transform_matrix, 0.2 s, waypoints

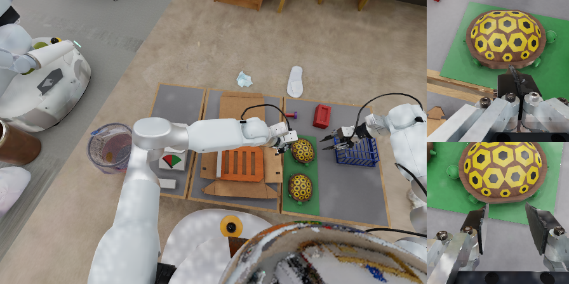R 511 -378 320, -10 53 -84, 98 17 0, 37. L 478 -230 322, 15 -67 -72, -98 -22 0, 0. Camera 129 67 1183, 36 6 -93, 14 -99 -1
right matrix: -0.145 0.985 -0.096 0.511 0.832 0.173 0.527 -0.378 0.535 -0.003 -0.845 0.320; gripper: 0.037
left matrix: 0.157 -0.975 0.154 0.478 -0.704 -0.220 -0.675 -0.230 0.692 -0.003 -0.721 0.322; gripper: 0.000

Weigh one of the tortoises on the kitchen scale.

right matrix: -0.147 0.984 -0.101 0.511 0.835 0.179 0.521 -0.379 0.531 -0.008 -0.847 0.321; gripper: 0.036
left matrix: 0.161 -0.975 0.155 0.477 -0.702 -0.224 -0.677 -0.234 0.694 0.001 -0.720 0.322
